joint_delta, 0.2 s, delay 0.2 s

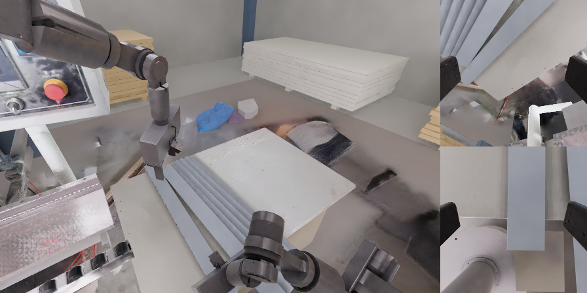R joints 145 -100 -144 -105 33 115 40, 327 16 99, 35 25 -90, 58 -82 0, 94. L joints -51 99 70 -77 18 -58 -109, 562 174 314, 17 12 -98, -97 19 -14, 94. Torso joints 114. Base. Camera 58 0 746, 81 1 -59, 0 -100 0

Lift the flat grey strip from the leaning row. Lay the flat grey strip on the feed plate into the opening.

L663500470550644568633500 B500500500
